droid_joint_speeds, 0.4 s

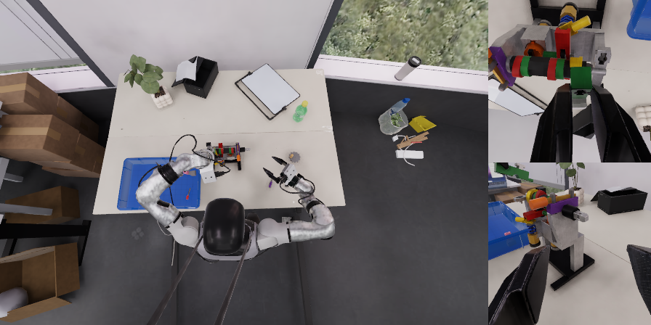R joints -68 -101 107 -14 91 -49 38, 286 -155 194, 60 79 -7, 80 -61 1, 59. L joints -134 66 -98 -5 -11 -29 -75, 294 81 243, 41 -8 -91, -12 98 -14, 14. Camera 19 -43 1053, 30 0 -95, 3 -100 1

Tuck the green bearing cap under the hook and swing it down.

[0.00, 0.00, 0.00, -0.01, -0.01, 0.00, -0.01, 0.28, 0.02, 0.01, -0.06, -0.05, 0.20, -0.04, 0.01, 1.00]
